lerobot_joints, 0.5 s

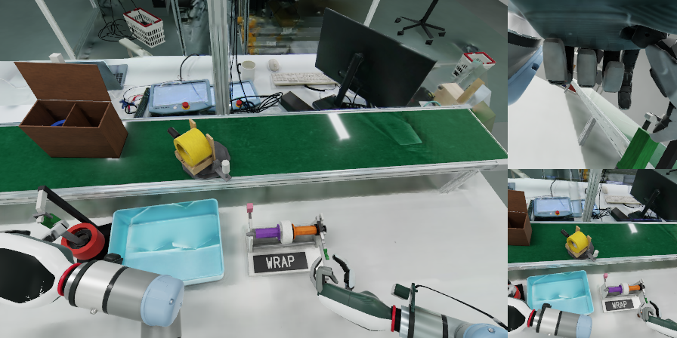R joints 2 -103 134 -194 -66 -228, 329 -219 128, 93 9 -34, -10 99 0, 30, tips 28 89 191, 30 135 193, 32 113 125, 3 132 142, -23 143 118. L joints -3 -118 -109 182 67 -70, 335 467 268, 78 38 -50, -41 91 4, 43, tips -21 89 196, -24 145 202, -19 114 125, -3 124 104, 16 127 84. Camera 154 25 818, 56 -4 -83, 1 -100 6
{"right_j1.pos": 2.5, "right_j2.pos": -102.7, "right_j3.pos": 133.6, "right_j4.pos": -193.9, "right_j5.pos": -65.7, "right_j6.pos": -228.4, "right_grip.pos": 31, "right_thumb_x.pos": 28.4, "right_thumb_y.pos": 89.1, "right_thumb_z.pos": 190.8, "right_index_x.pos": 30.2, "right_index_y.pos": 134.9, "right_index_z.pos": 193.3, "right_middle_x.pos": 32.4, "right_middle_y.pos": 113.4, "right_middle_z.pos": 124.6, "right_ring_x.pos": 2.7, "right_ring_y.pos": 131.5, "right_ring_z.pos": 142.4, "right_little_x.pos": -22.7, "right_little_y.pos": 143.1, "right_little_z.pos": 118.5, "left_j1.pos": -3.2, "left_j2.pos": -118.4, "left_j3.pos": -108.7, "left_j4.pos": 182.2, "left_j5.pos": 66.9, "left_j6.pos": -69.7, "left_grip.pos": 44, "left_thumb_x.pos": -21.2, "left_thumb_y.pos": 88.5, "left_thumb_z.pos": 196.5, "left_index_x.pos": -24.4, "left_index_y.pos": 145.2, "left_index_z.pos": 201.7, "left_middle_x.pos": -18.6, "left_middle_y.pos": 114.2, "left_middle_z.pos": 124.5, "left_ring_x.pos": -2.7, "left_ring_y.pos": 123.7, "left_ring_z.pos": 104.2, "left_little_x.pos": 16.3, "left_little_y.pos": 127.3, "left_little_z.pos": 83.8}

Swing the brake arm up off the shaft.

{"right_j1.pos": 6.0, "right_j2.pos": -100.6, "right_j3.pos": 131.6, "right_j4.pos": -194.4, "right_j5.pos": -68.9, "right_j6.pos": -227.2, "right_grip.pos": 30, "right_thumb_x.pos": 28.4, "right_thumb_y.pos": 89.1, "right_thumb_z.pos": 190.8, "right_index_x.pos": 30.2, "right_index_y.pos": 134.9, "right_index_z.pos": 193.4, "right_middle_x.pos": 32.4, "right_middle_y.pos": 113.4, "right_middle_z.pos": 124.7, "right_ring_x.pos": 2.7, "right_ring_y.pos": 131.5, "right_ring_z.pos": 142.4, "right_little_x.pos": -22.7, "right_little_y.pos": 143.0, "right_little_z.pos": 118.4, "left_j1.pos": -3.2, "left_j2.pos": -118.4, "left_j3.pos": -108.7, "left_j4.pos": 182.2, "left_j5.pos": 66.9, "left_j6.pos": -69.7, "left_grip.pos": 49, "left_thumb_x.pos": -20.9, "left_thumb_y.pos": 89.3, "left_thumb_z.pos": 196.2, "left_index_x.pos": -24.2, "left_index_y.pos": 144.6, "left_index_z.pos": 201.4, "left_middle_x.pos": -18.6, "left_middle_y.pos": 114.2, "left_middle_z.pos": 124.6, "left_ring_x.pos": -2.7, "left_ring_y.pos": 123.7, "left_ring_z.pos": 104.2, "left_little_x.pos": 16.3, "left_little_y.pos": 127.3, "left_little_z.pos": 83.8}
